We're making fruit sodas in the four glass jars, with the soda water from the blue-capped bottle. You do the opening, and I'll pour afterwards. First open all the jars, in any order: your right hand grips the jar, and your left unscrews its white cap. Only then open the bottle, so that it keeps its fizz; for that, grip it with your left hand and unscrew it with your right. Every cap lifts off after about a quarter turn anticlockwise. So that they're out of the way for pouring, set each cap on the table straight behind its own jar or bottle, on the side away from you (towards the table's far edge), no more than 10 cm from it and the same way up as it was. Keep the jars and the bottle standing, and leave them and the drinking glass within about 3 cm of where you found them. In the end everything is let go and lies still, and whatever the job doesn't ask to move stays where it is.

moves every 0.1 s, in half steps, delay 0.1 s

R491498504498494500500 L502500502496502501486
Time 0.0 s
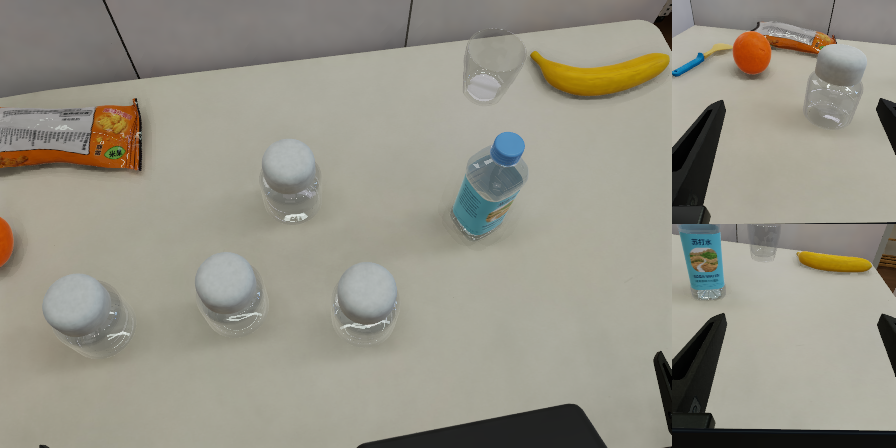C563 R593636284479495598597490521098 L428635257477497597597490522098

R482496509494488499500 L505498505493504505486
R456492518485470495500 L510496512482508507492
R436490525479458492500 L515492517474512509500
R411488528476450489500 L520492526465518514500
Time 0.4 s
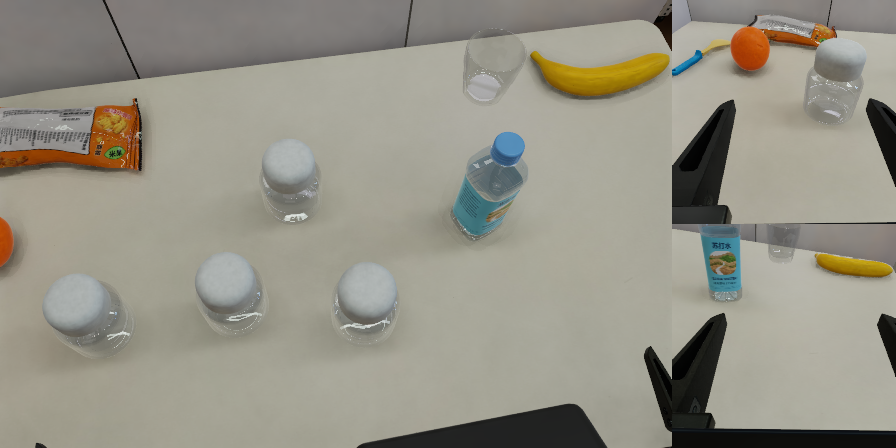C563 R587634286467499594594490533098 L429635259480503598598494520085

R397486530474450489500 L521494530459520515500
R394488533474464489500 L522494535455524514500
R359490515476452489500 L517494538455522514500
R338490507480454488500 L521496540454526516500
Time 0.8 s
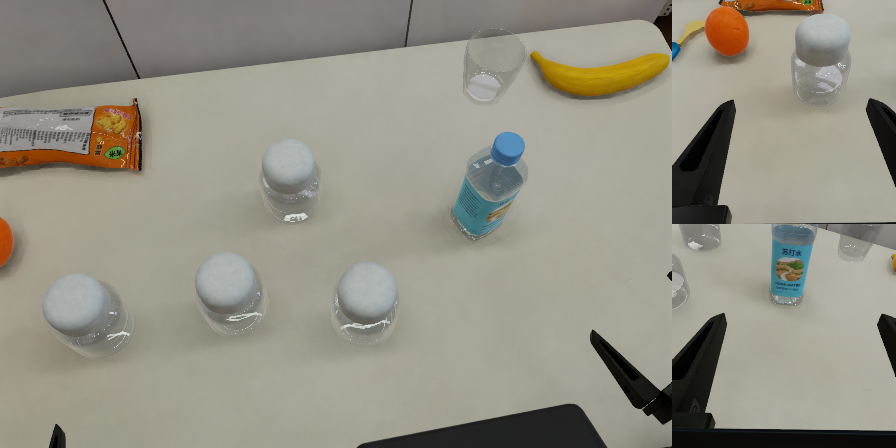C563 R567629292439515578578493562098 L433632265492529595599510505085

R338496505482464487500 L517498540454526516500
R353500502486474489500 L511498541457524512500
R356498498489480492500 L500498543457520510500
R358502496493484495500 L506502544457526512500
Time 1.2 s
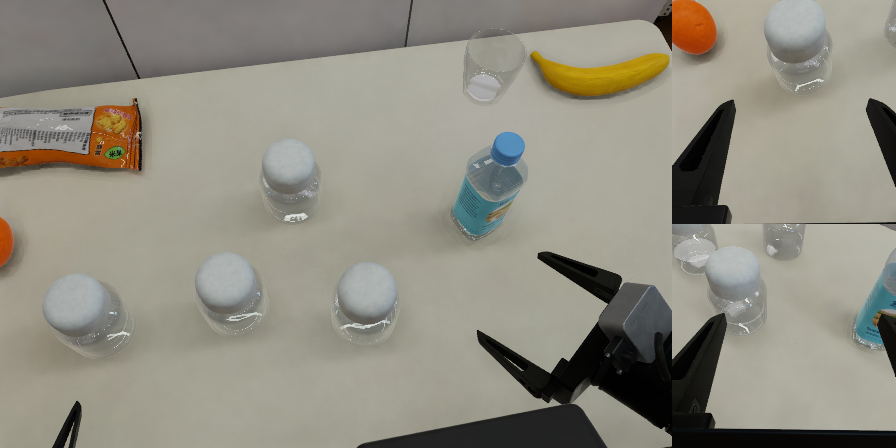C563 R538628293427526563564495576098 L436631272503554584597520483085

R357504492494484497500 L504502543459526511500
R359508492494488497500 L506502544459530511500
R359508492496490499500 L506502544459530511500
R357508490498490502500 L504504545460530509500
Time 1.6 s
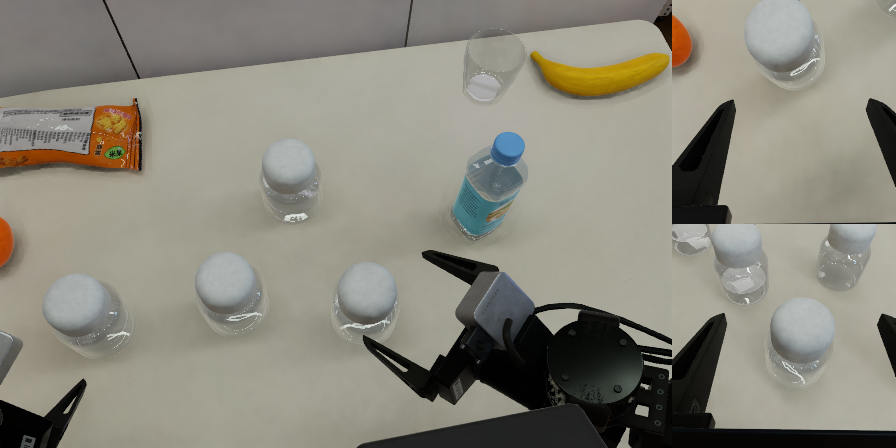C563 R511628292422529556557497582098 L436631279511574566590521461085

R359510490500492502500 L504506545460532509500
R360512488499492504500 L502506545462532507500
R360512487501492504500 L502506547462534507500
R360516487501494506500 L502508545462534507500
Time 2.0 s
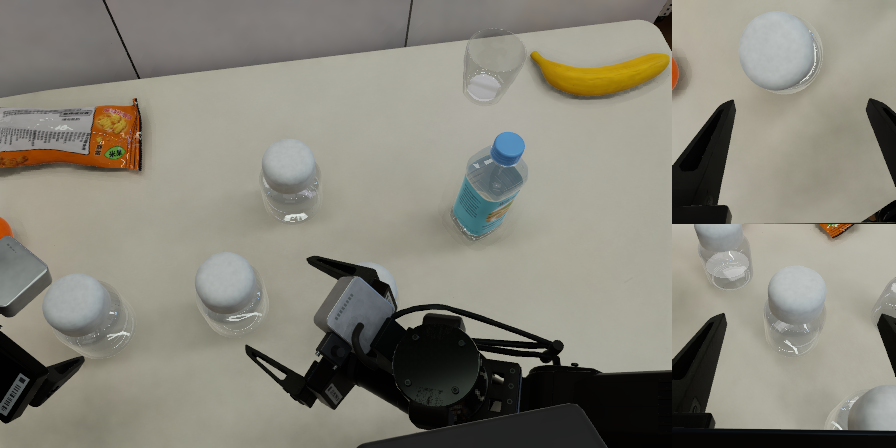C563 R484629290418526551553498585098 L436631286517589542577515438085

R360516487501494508500 L502510547462534507500
R368520486503494507500 L501512541468530506500
R376520487502494509500 L499514536473526505500
R410516490501494506500 L502510525481518503500
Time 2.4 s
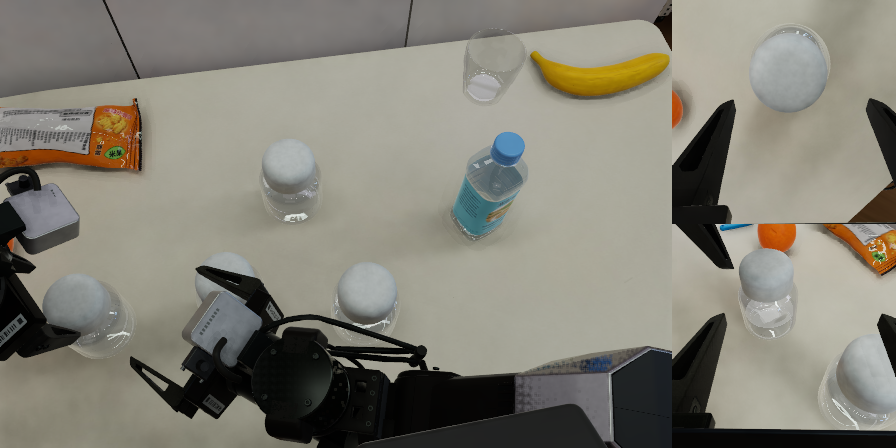C563 R459631288415520549549500587098 L436632294518596519562504422085

R440514493 L503506517487512502500
R472506497 L503502507494506501500
R489498496
R499500496
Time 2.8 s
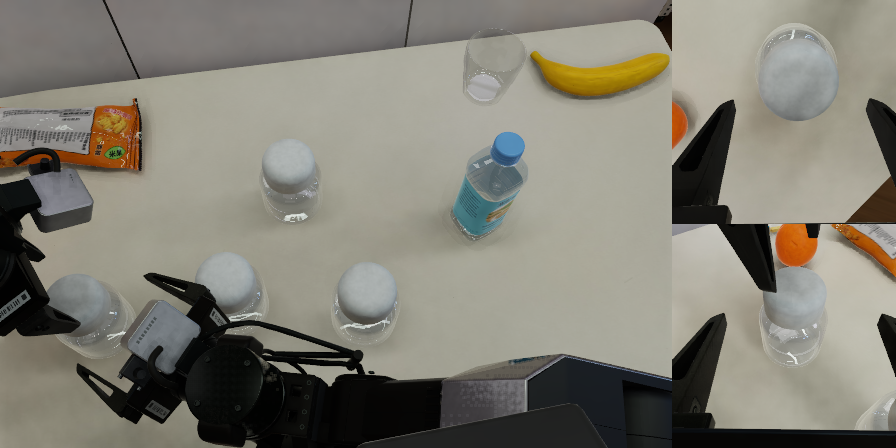C563 R451632288414519548549500587098 L436633296518597513559500419085

hold
hold
hold
hold
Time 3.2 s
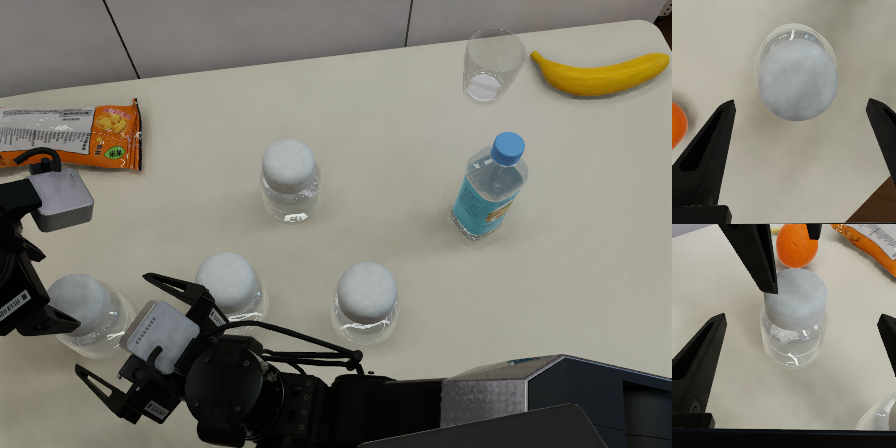C563 R451632288414519548549500587098 L436633296518597513559500419085

hold
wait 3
R485502505504500503500 L500496498498500502500
R470502511505502505500 L501492496495500503500
R445514524508504510500 L498498498495500507500
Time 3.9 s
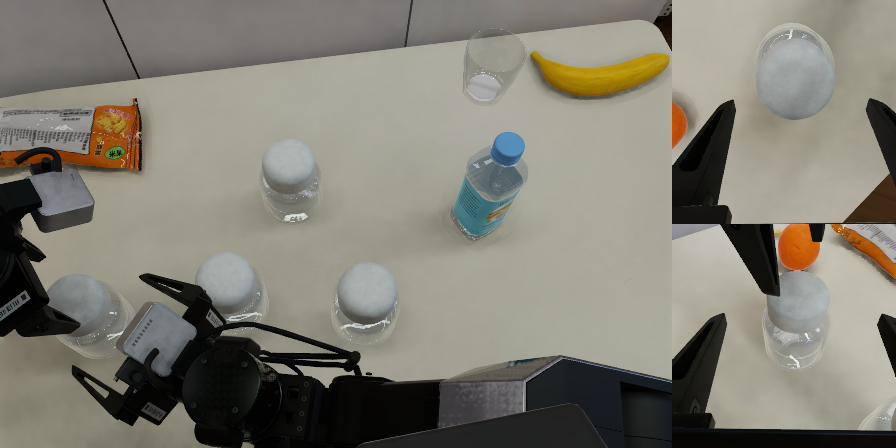C563 R449632288414517548548500588098 L436632295518598512558500418085

R428526536512506510500 L498506498494500509500
R436558541510506510500 L500532502492498511500
R450582542506504511500 L499552506494498511500
R473596538501500506500 L501562504492500509500
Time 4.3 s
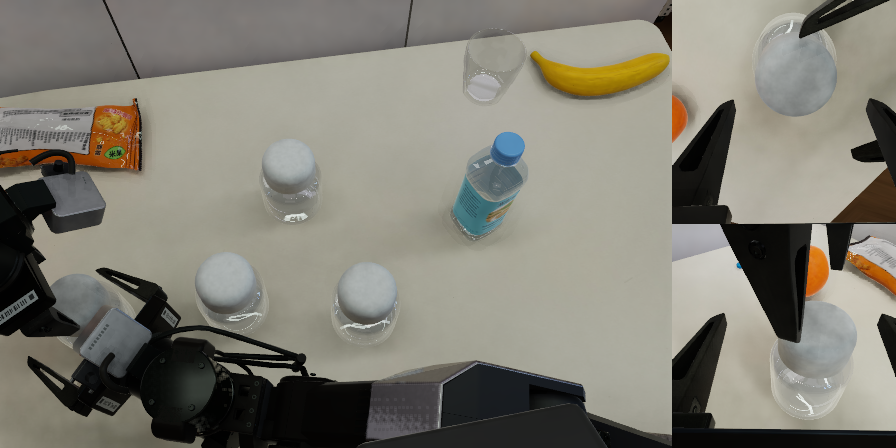C563 R437639292413506550550498587098 L436636296510599509558501418085

R485598528499496504500 L502558500493500507500
R495570517 L502542500495500503500
R499548514 L500530500
R500522510498500500461 L498516500500498502460
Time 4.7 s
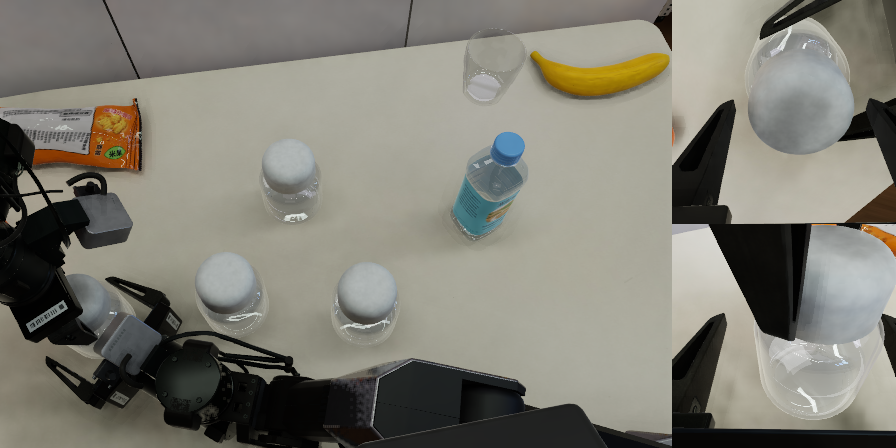C563 R434653295412505548548499588098 L436644296508600505557500418085

R500506510498500502461 L498508500500498502460
R501500508500500502474 L500504500500498500473
R501498506500500502484 L499502504500500500485
R501500506500500500484 L499502504500488500485
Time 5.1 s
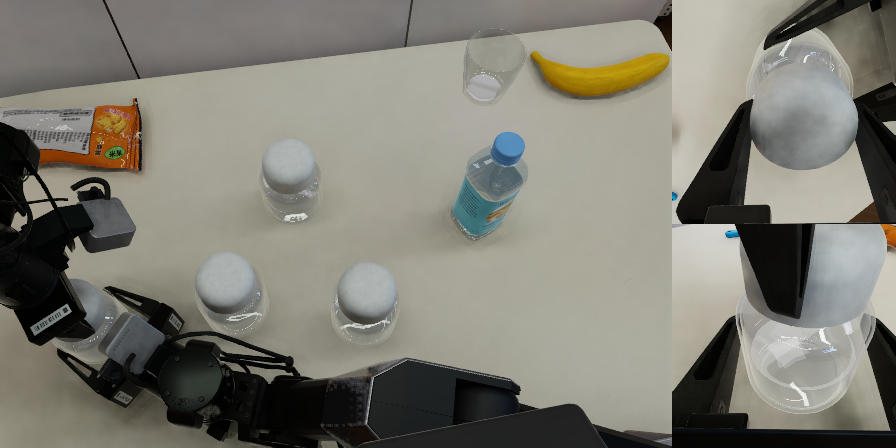C563 R434654295412505548548499588076 L436645295508600505557499418061

R501500506500500500484 L500502502500476500485
R501500506 L500502502500456500490
R501500506 L499502504502442500490
R501500506 L499502504502438500490
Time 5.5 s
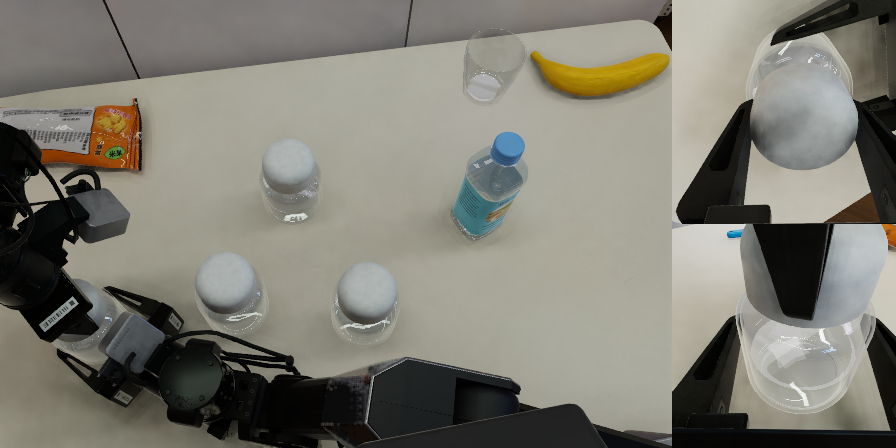C563 R434654295412505547547500588076 L436645295506600506574499433061

R501500506 L502500502502438500490
R501500504 L502500502500440500490
R501500504 L504500503500440500490
R501500504 L504502503500440500490
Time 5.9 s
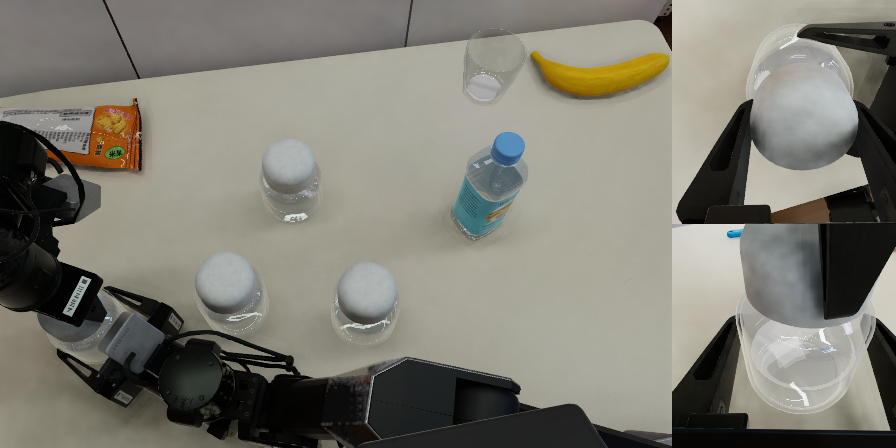C563 R434654295412505547547500588076 L435645296501600508598500478061

R501500504 L504500503502440500490
R501500504 L504500501502440498490
R501500504 L506500501500442498490
L506500499500442498490
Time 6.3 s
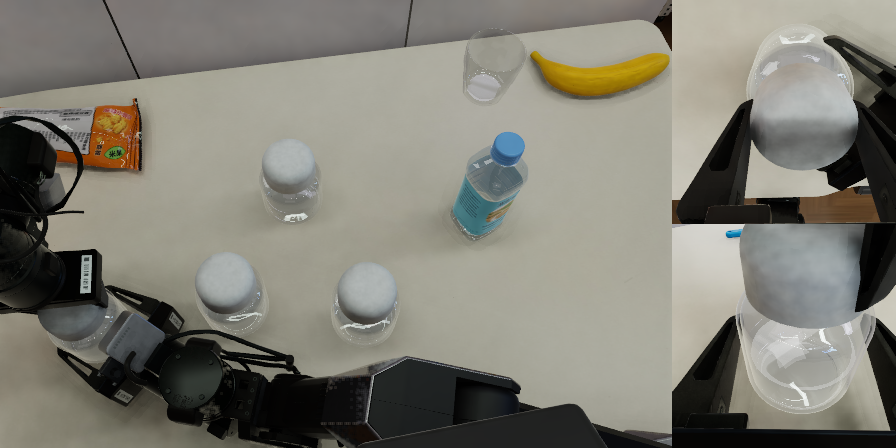C563 R434654295412505547547500588076 L435645296497600509597501523061

L506502499500442498490
L506500499500456498490
L508496499498470498490
L509472498498486498490
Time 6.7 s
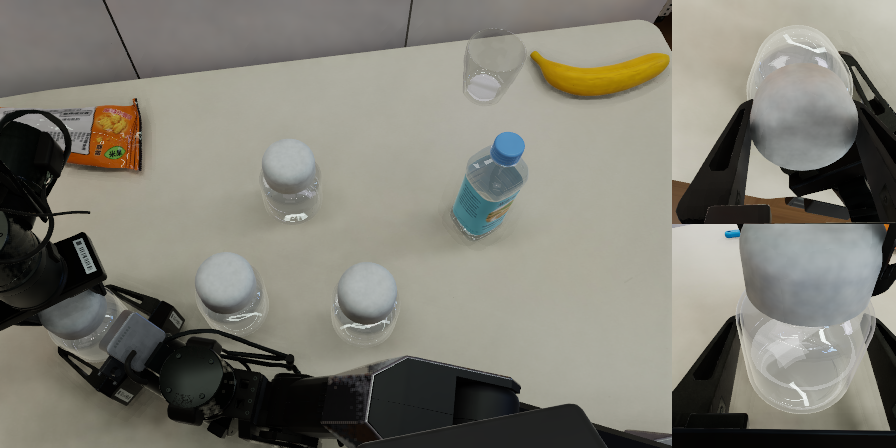C563 R434654296412505548548500588076 L435645296494599508584501554061

L509450498
L508448499
L508458499
L504478501
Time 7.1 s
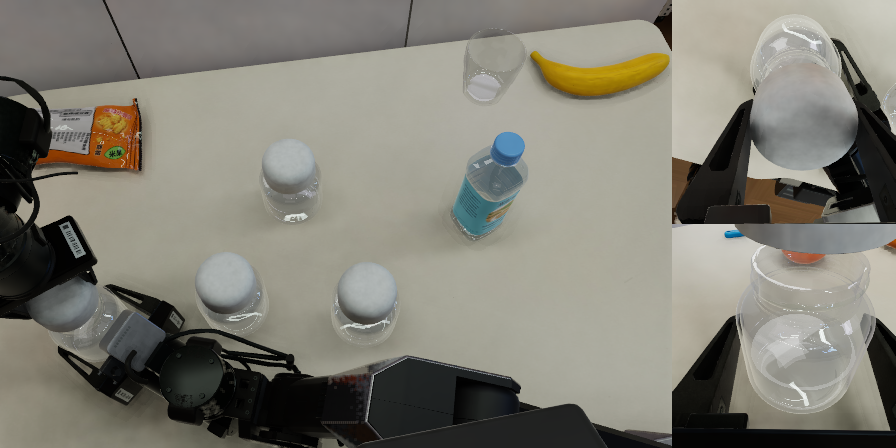C563 R434654296412505548548500588076 L436636296494600508584500555061

L502494502
hold
hold
hold
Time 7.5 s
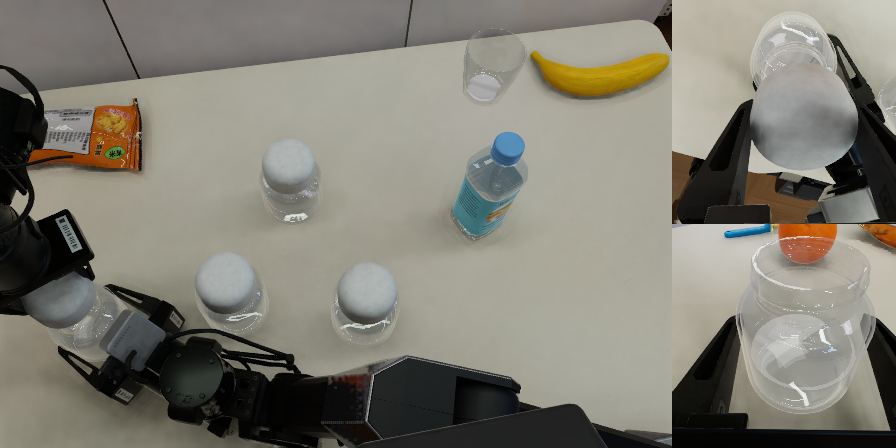C563 R434654296412505548548500588076 L436634296495600508584500555061

hold
R500500500500500500522 L496498511502498500490
R500500500500500500522 L493494525504500499490
R500484500500504500517 L484488556512500500490
R498466500502506500500 L475486579516498501490
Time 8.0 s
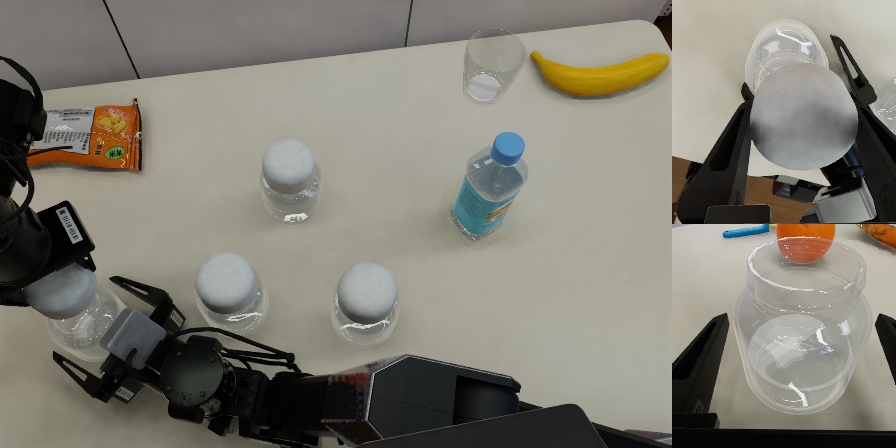C563 R435654297413505549549499587097 L435633301495599512584498554061

R501426492503510496500 L473504582514498501490
R506386487505512497500 L476522575508498501490
R526374478505512497500 L486558556500498500490
R544386473502512498500 L492584545494500501490
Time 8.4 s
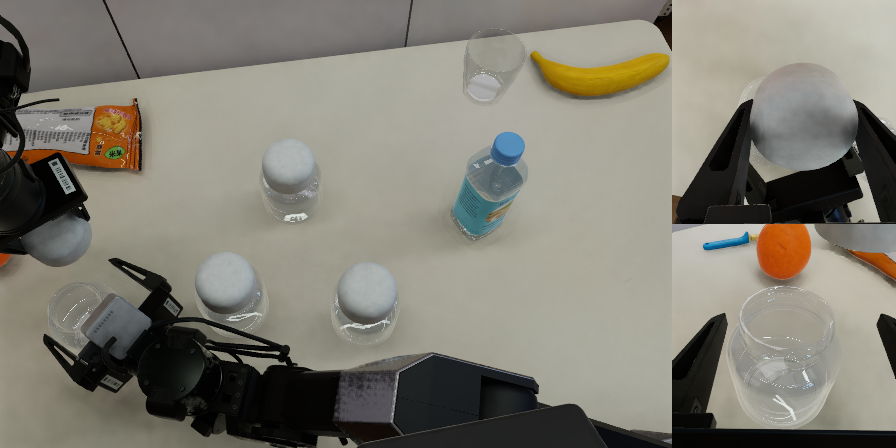C563 R437643298418508556556496583097 L432634313495598519583494555061

R583434479497514493500 L498610522486500499490
R612464486495514495500 L502620511484500499490
R631488485496516499500 L505602497486500499490
R635498482497518504500 L506578491488502500490
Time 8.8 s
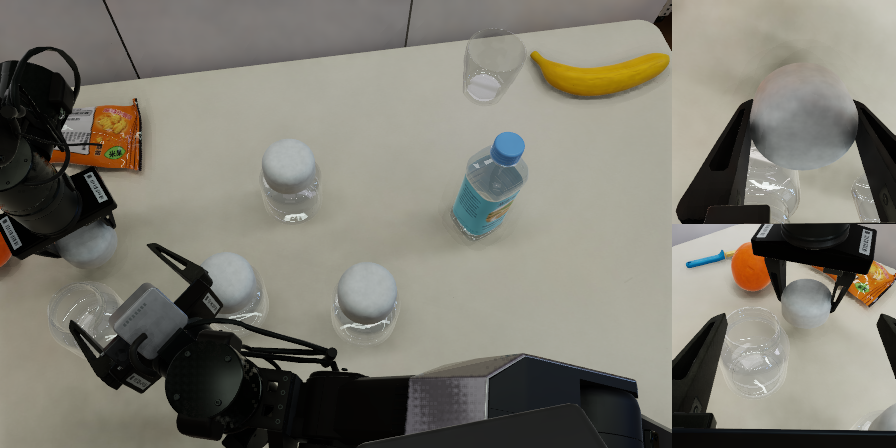C563 R457630297426510566566496575097 L432656318495599511583498555061

R631514473501516506500 L506548491494500501490
R623518470502514509500 L503532492496500499490
R591516472503510507500 L501516496498500500514
R559510476501506504500 L500508500500500500512
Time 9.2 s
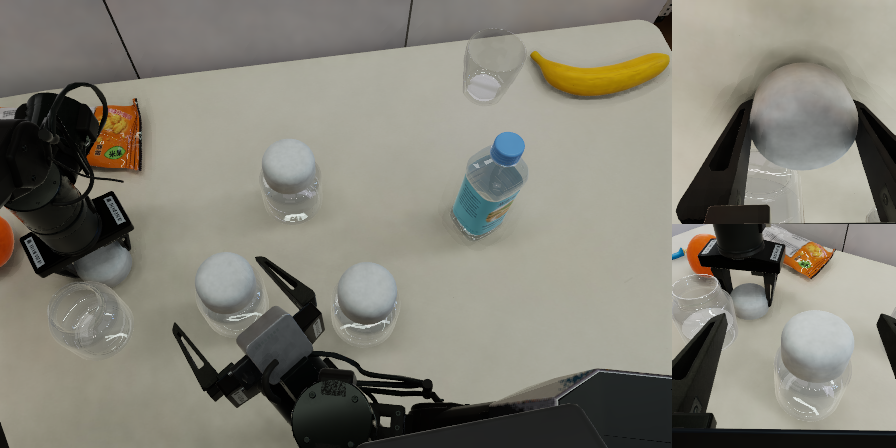C563 R478632294433506574574499567097 L433663317495600507583500555062

R525504484 L500502502502500500509
R508500489
R501496492
R499496492
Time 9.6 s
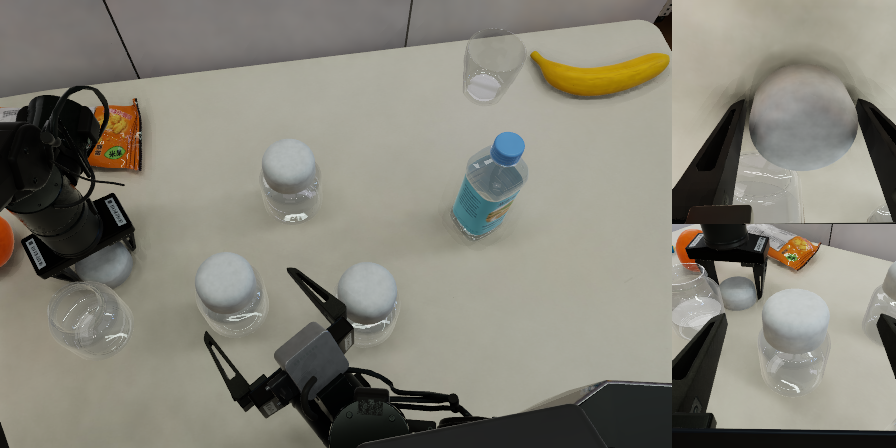C563 R483633293435505576576500565097 L433663317495600507583500555071

R499496492
R499498492
R499498492
R499498492
R499498492
R499498492
R499498494
R500498498
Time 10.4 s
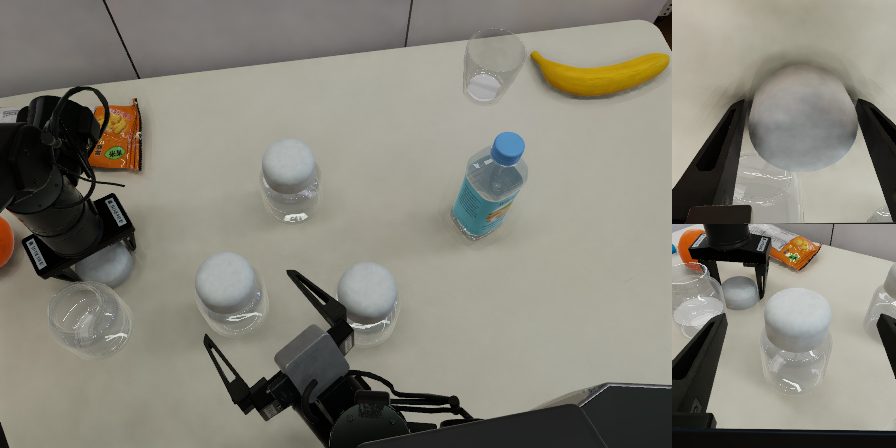C563 R483633292434505575575500566097 L433664317495600508583500555071

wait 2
L500486498500508500500
L503472496500516500500
L508452491500524500500
L510440490500530498500
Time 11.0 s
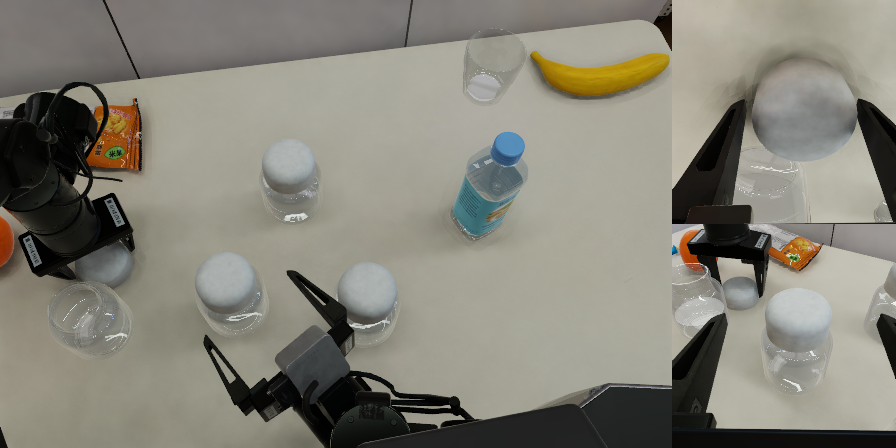C563 R483633292434505575575500566097 L433661316495600507587501549071

L521434486503544496513
L530432483503552494513
L542438481503558492508
L546444484505560493500
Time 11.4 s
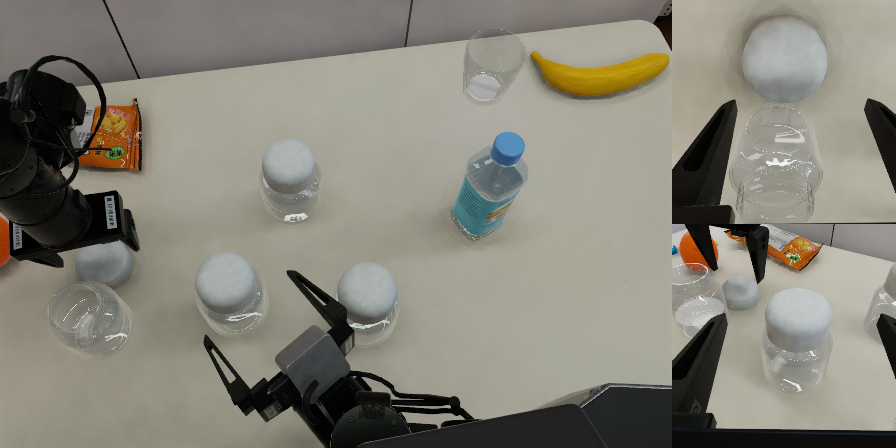C563 R483633292434505575575500566097 L437649313501600508598498518083

L548454484505562493500
L548458484505562493500
L546464484505560493500
L544468484505560493500
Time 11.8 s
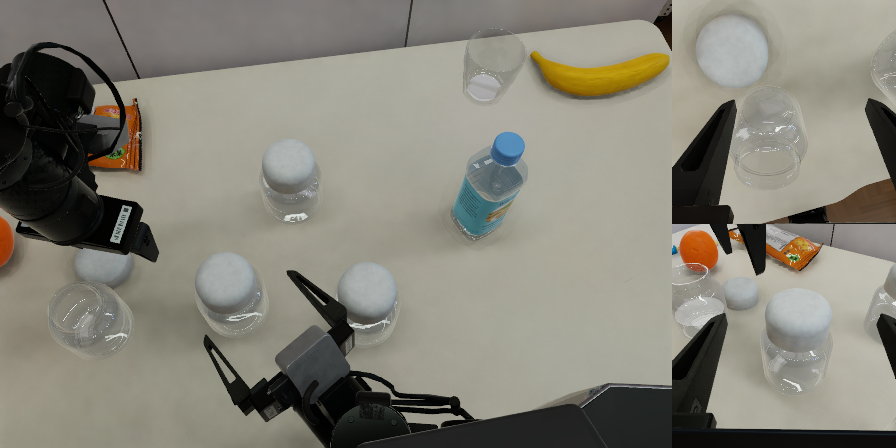C563 R483633292434505575575500566097 L447640310511599509595493469084

L542470483505562493500
L542474483507562493500
L540480483509560494500
L540484481509560494500
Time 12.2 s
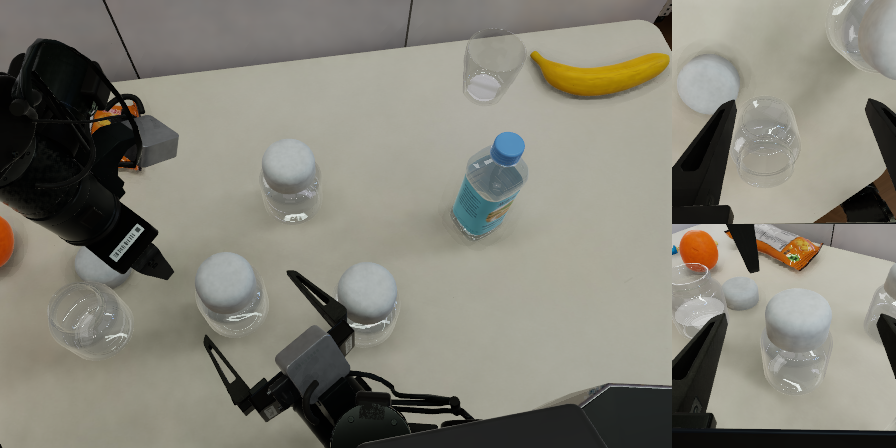C563 R483633292434505575575500566097 L456635307519598508571492430084

L538486481509560494500
L538490481512560492500
L536494480512556492500
L534496480514552492500
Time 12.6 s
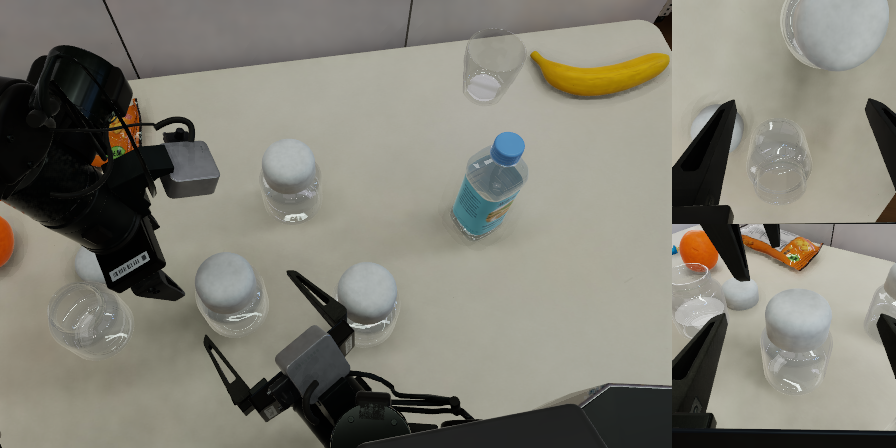C563 R483633292434505575575500566097 L463633303526596505535496407084

L525500486509538494500
L516500489507524497500
L507500495502510498500
L505498497
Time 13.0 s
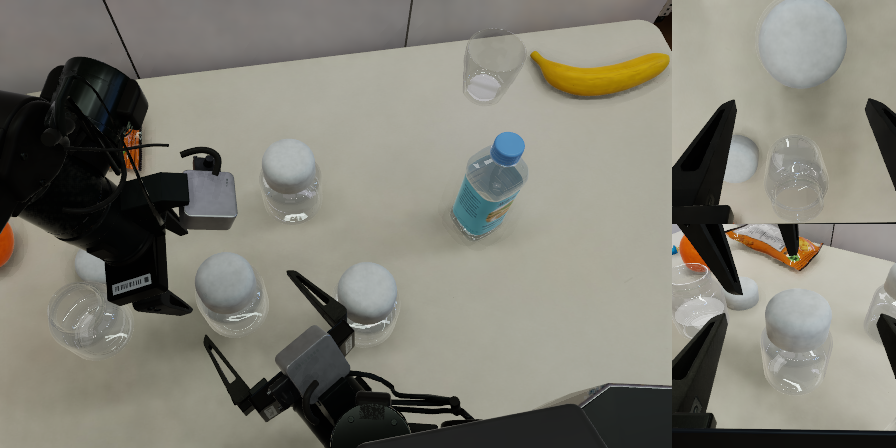C563 R483633292434505575575500566097 L466634301530595505517500401084

hold
hold
R489508502500498498500 L509500506502500500500
R479518504 L518502511
R470536519501504496500 L527506509504500503500
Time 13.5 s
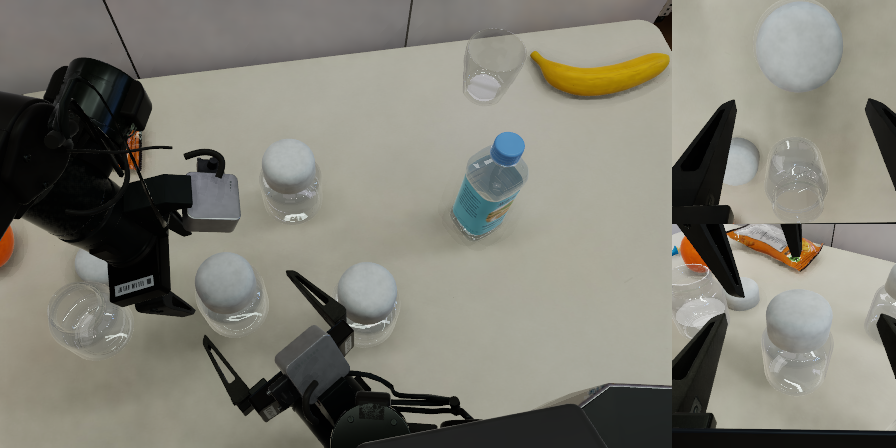C563 R482633292434504575575501566097 L468633301530595505517500401084

R464554530499508492500 L529510507503500505500
R466562553501508494500 L521522498502500511500
R469562568502506498500 L510534492499502516500
R480568553502500500500 L509544494495502515500
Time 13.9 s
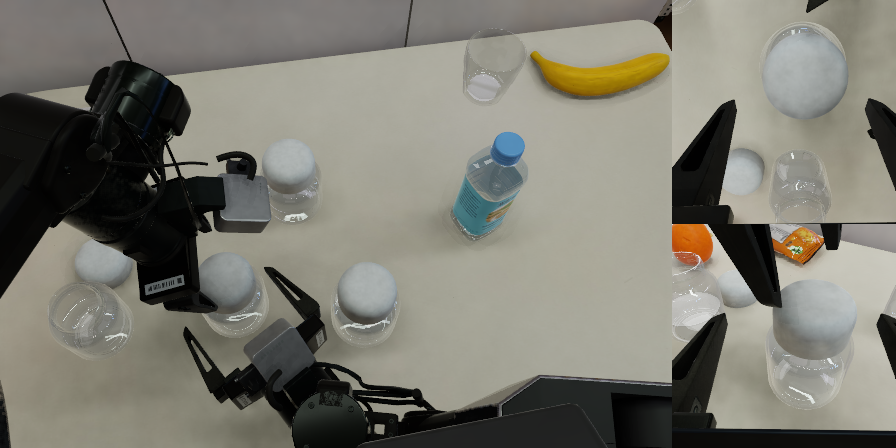C563 R475642299436505577577499564097 L472637302524597507517503401084

R488572530500496500500 L514550499492502513500
R494558511 L512544502492500509500
R497548506498498498500 L510534502495500507500
R499526504498498500462 L504518503497500504461
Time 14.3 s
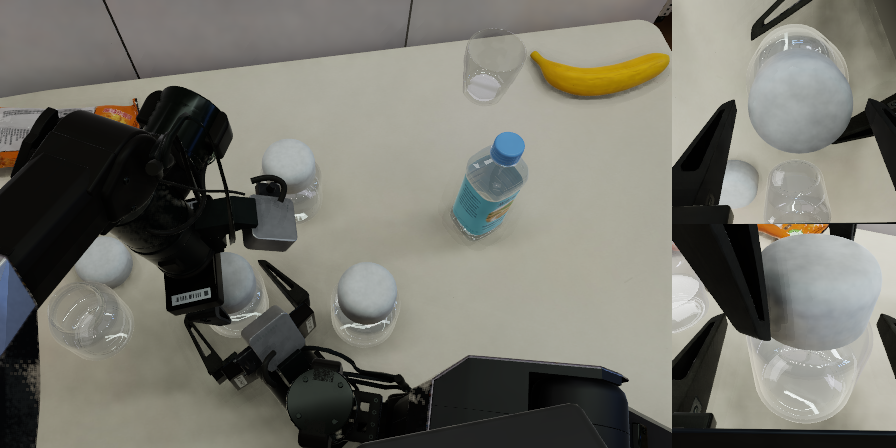C563 R473652302434504575575500566097 L474644302518598503516500401084

R501514506498500500462 L502506500500500502461
R501506506500500498475 L498504500500500502474
R499506504500500498484 L498502502500500502484
R499506504500500498484 L498502502500488502484
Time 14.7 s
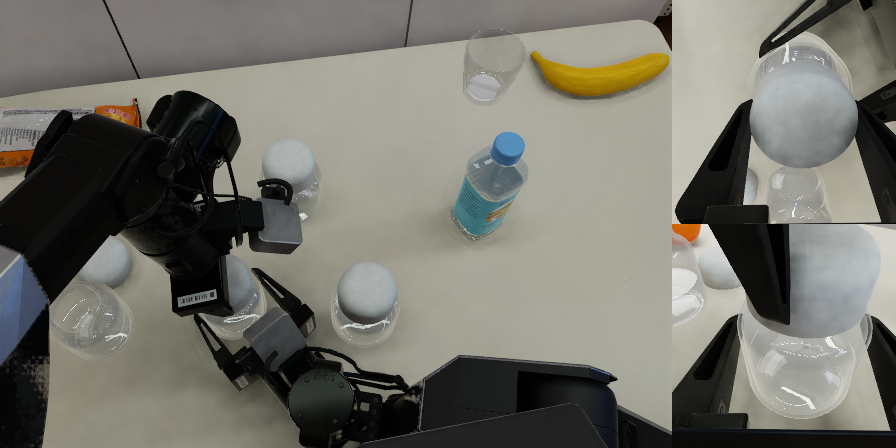C563 R473653303434504575575500566076 L475645302518598503516500401061

R499506504500500498484 L498502502500476502484
R501508504 L500502502500456500490
R501508504 L500502502500444500490
R501508504 L500502502500440500490
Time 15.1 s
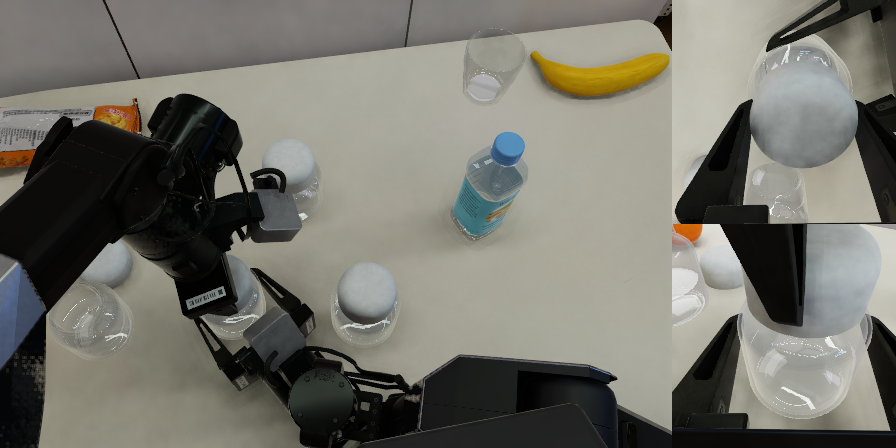C563 R473653303434504575575501566076 L474645302516598507542500409061

R501508504 L502500500500438500490
R501508504 L502500500500438500490
R499506504 L502500500502440500490
R500504502 L502500500502442500490
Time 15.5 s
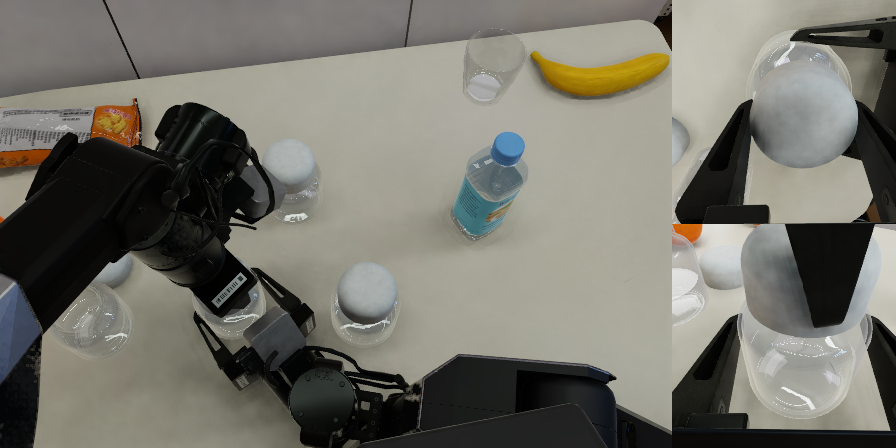C563 R473653303434504575575500566076 L474645302512598513575500434061

R502506502 L502500498500442500490
R502506502 L502500498500442500490
R500504502 L502500498500442500490
R500504502 L502500498500442500490
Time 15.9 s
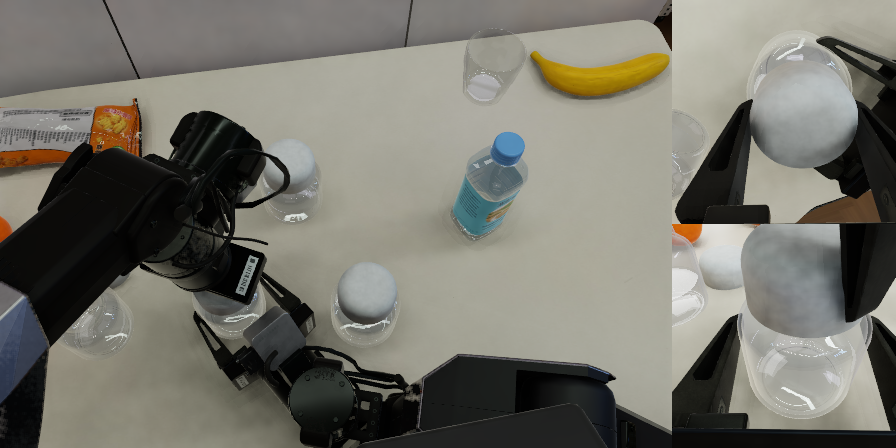C563 R473653303434504575575500566076 L474645303504598518598500478061

R500506502 L502500498498444500490
R500506502 L505498497498458502490
R502506502 L505496497498470502490
R502504502 L505474497498486500490
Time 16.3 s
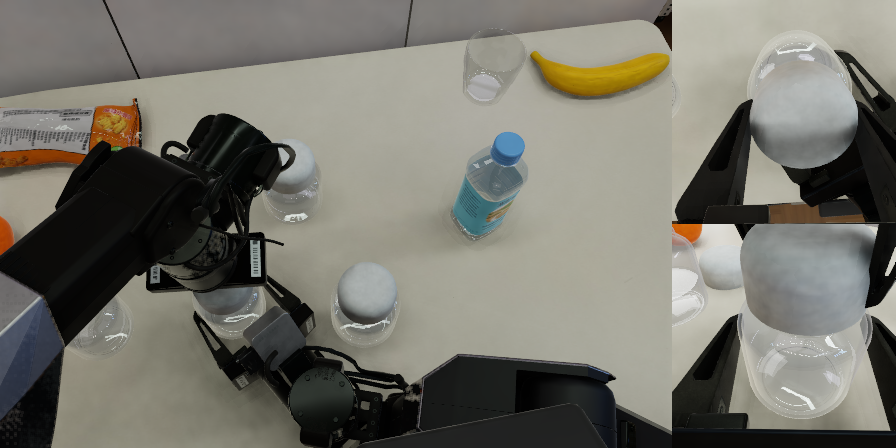C563 R473653303434504575575500566076 L473644303498598518600500509061

R500506502 L506450499
R500504502 L506448499
R500506502 L506456499
R502506502 L504478499
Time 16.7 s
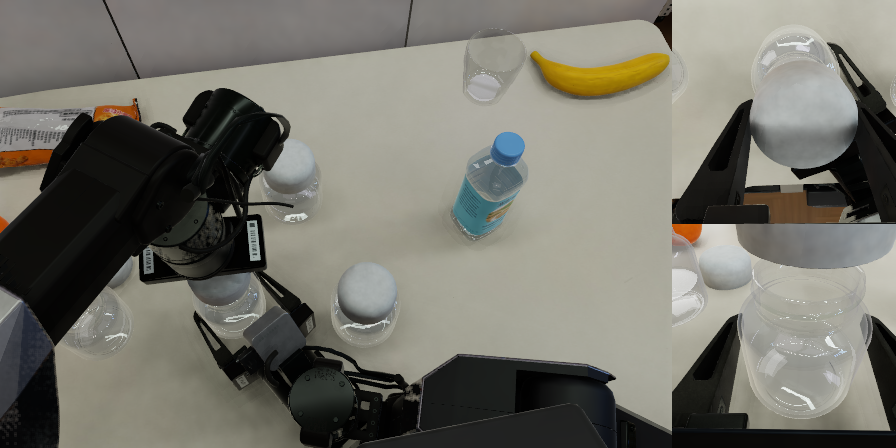C563 R473653303434504575575500566076 L474635302498598518599500513061

R500506502 L502494500
R500504502
R500504502
R502506500
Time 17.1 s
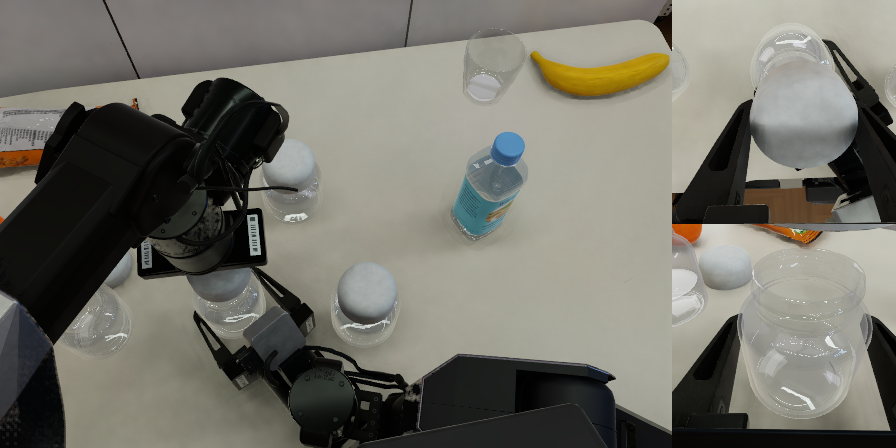C563 R473653303434504575575500566076 L474634302498598517599500513061

R502506502
R500504502
R500504502
R502504502
R502506502
R500504502
R500504502
R502504502
R502506502498500498522 L494498511504500499490
R502504502498500500522 L490494523506500499490
R499486504498502500517 L476486553511500496490
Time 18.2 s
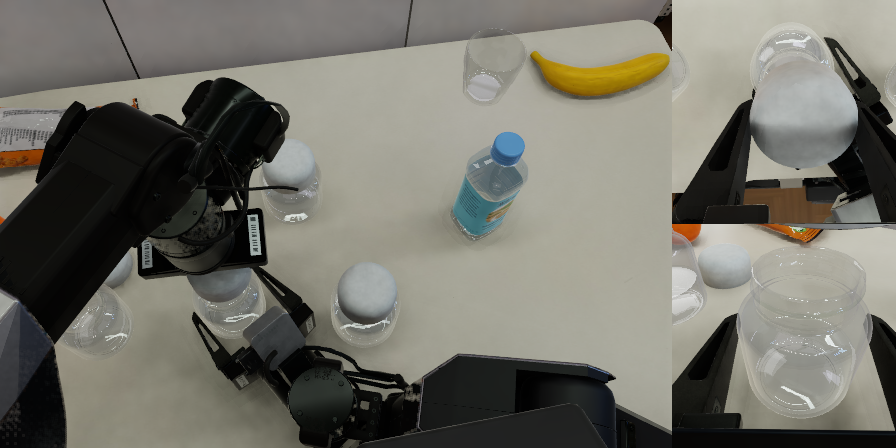C563 R473653303434505575575500566095 L474634304498598519599499512061

R499468506 L463482579515498495490
R498424502496500497500 L462500583513496496490
R498386500494500497500 L470520574509496498490
R512376500494496499500 L485556558502498500490
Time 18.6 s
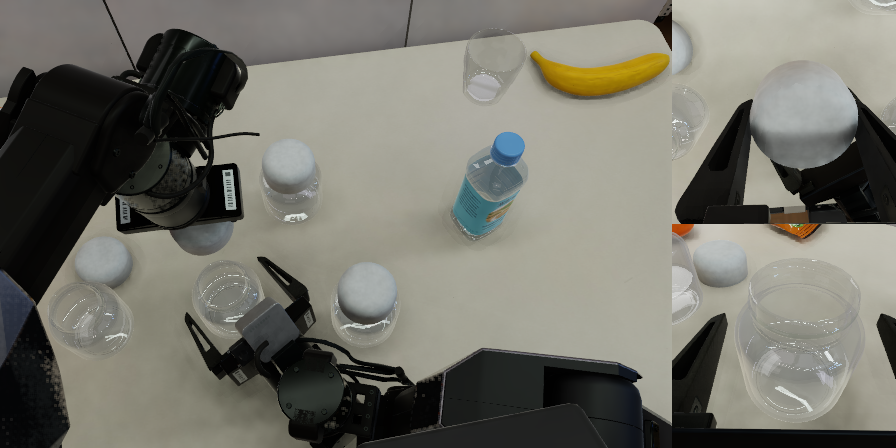C563 R473646304435512575575497566097 L469633317501596527599496512061

R528390505494490497500 L493582550496498501490
R559428533492484490500 L503608527487500504490
R583450558488478488500 L509618516485500505490
R604476588488474486500 L512600500487500506490
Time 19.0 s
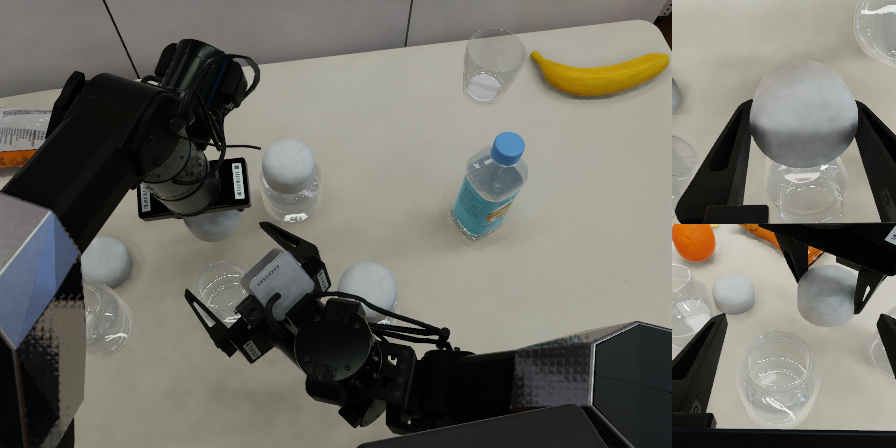C563 R478632306428518566567498574097 L469647324500597524599497513061

R608492601488470488500 L512580492489500504490
R605506605490472490500 L510550492493500503490
R602512600491476492500 L507532495
R574510573495486495500 L502516498500500502514
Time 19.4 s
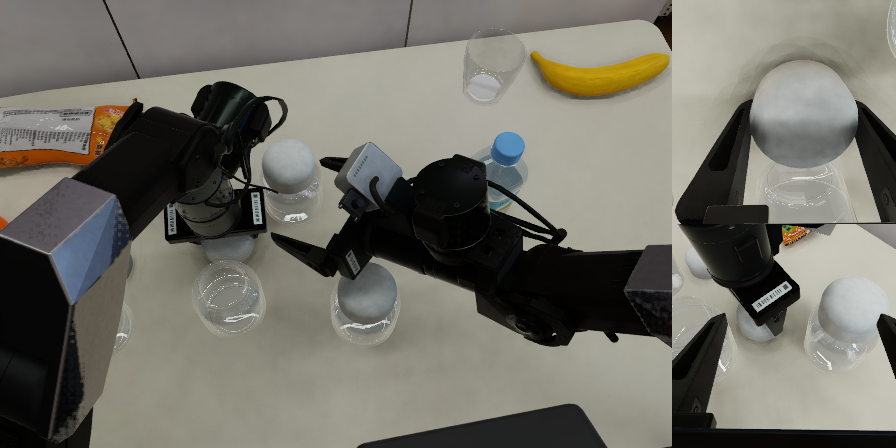C563 R498633325415531542544499590097 L471661323498598517599500513061

R552502550496494497500 L500508500500500500512
R519498518 L500502502500500500509
R507496507
R502496502
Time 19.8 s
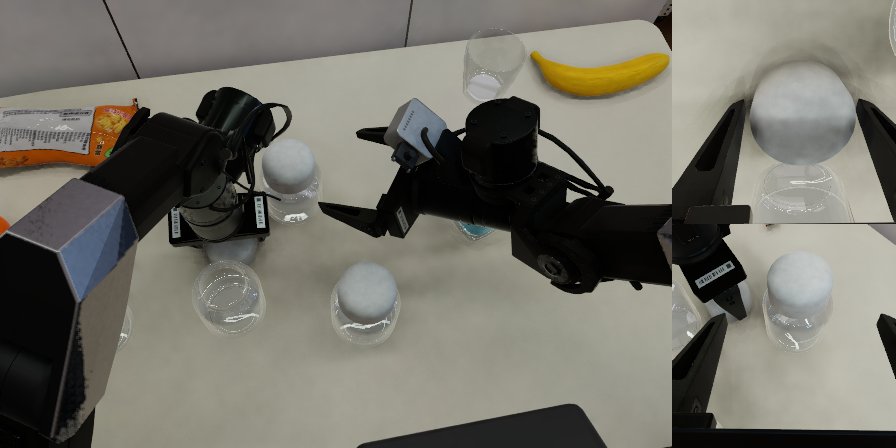C563 R505633331414533540542500591097 L471662323498599517599500513072

R500496500
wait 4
L500488502502506498500
L501476504505514495500
L503462507508522491500
L500448510512524488500
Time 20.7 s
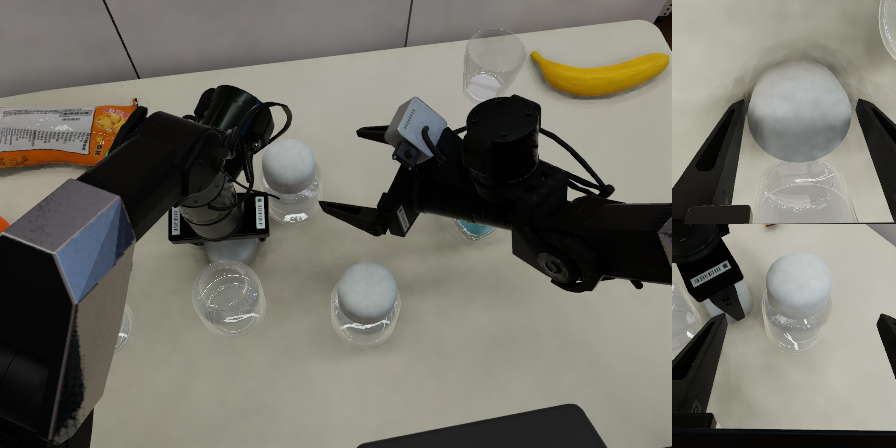C563 R505633331414532540542500591097 L472660323502598519600497503072

L501438514515532482512
L503432515518542481512
L506432521522546478508
L512434525525548474500
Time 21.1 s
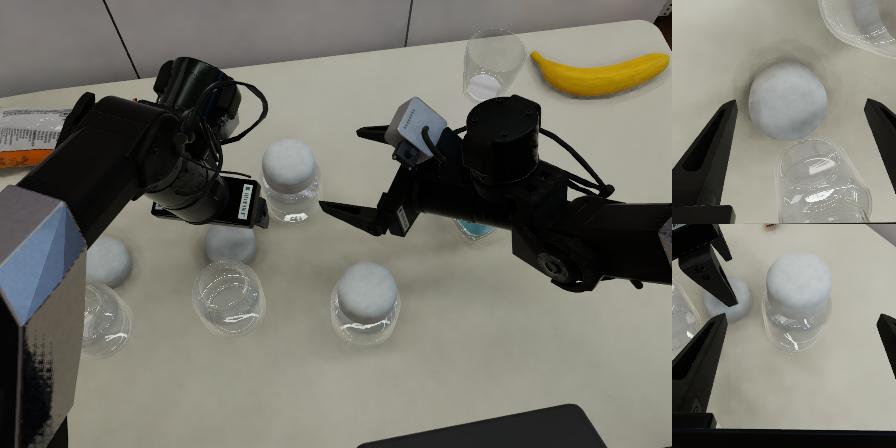C563 R505633331414532540542500591097 L474649326521595525595486472083

L513442527527548472500
L515448529527546472500
L517456530529544473500
L519460532531544473500
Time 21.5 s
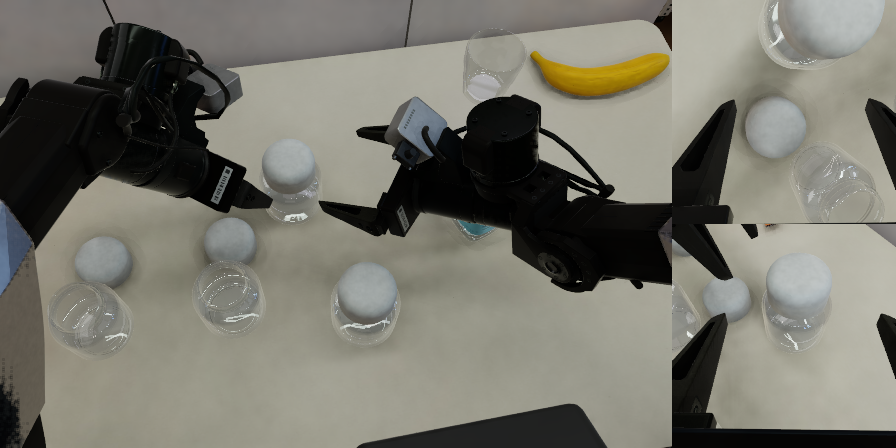C563 R505633331414532540542500591097 L478638331549582529575478438084

L519470528531544473500
L521476528534542472500
L524484527534540472500
L525488521534540472500
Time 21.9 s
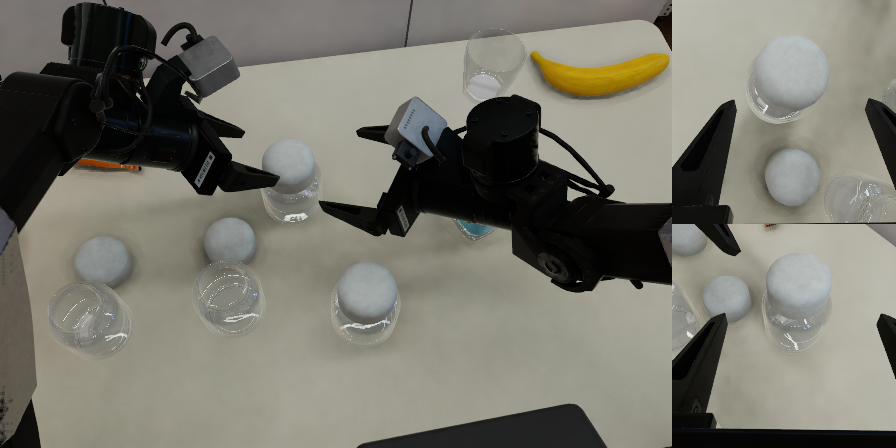C563 R505633331414532540542500591097 L483632335570565528550483415084

L525498517531536473500
L526502515529534475500
L519506510522524482500
L511506508512514488500
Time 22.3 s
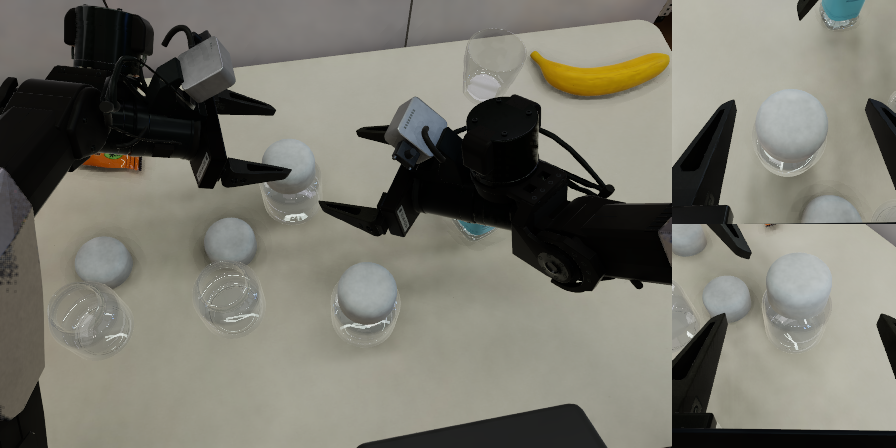C563 R505633331414532540542500591097 L489630338588544519523497403084

L504504503507506495500
hold
hold
hold
